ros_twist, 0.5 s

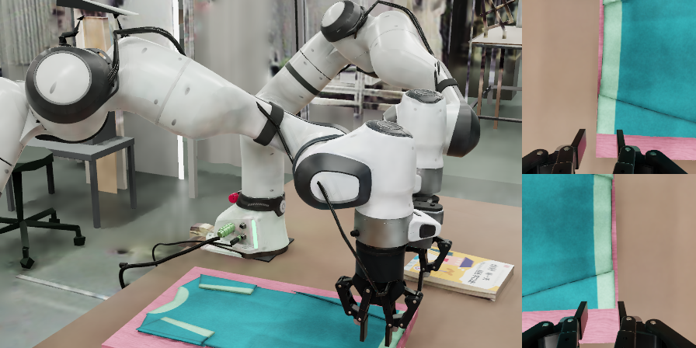R 512 -85 174, -1 5 -100, 100 7 0, 38. L 505 133 174, 0 -12 -99, -99 -11 1, 37. Camera 819 -1105 776, -43 85 -30, 89 45 0

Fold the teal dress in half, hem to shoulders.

right_twist: {linear: {x: 0.003, y: -0.002, z: -0.002}, angular: {x: 0.00, y: -0.01, z: 0.01}}
right_gripper: {position: 0.038}
left_twist: {linear: {x: 0.001, y: 0.001, z: -0.001}, angular: {x: 0.00, y: 0.00, z: -0.02}}
left_gripper: {position: 0.038}
